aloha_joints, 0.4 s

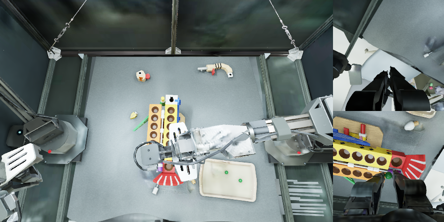R joints 9 15 -16 1 77 -1, -85 4 214, -4 22 -97, -98 -18 0, 12. L joints -56 -39 19 1 92 -2, -157 356 316, -25 -18 -95, 57 -82 0, 0. Camera -146 29 828, 32 1 -95, 1 -100 0
[-0.983, -0.680, 0.323, 0.012, 1.606, -0.032, 0.00, 0.149, 0.261, -0.275, 0.017, 1.349, -0.012, 0.21]

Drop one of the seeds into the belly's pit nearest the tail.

[-0.983, -0.680, 0.323, 0.012, 1.606, -0.032, 0.00, 0.114, 0.299, -0.236, 0.018, 1.243, -0.041, 0.00]
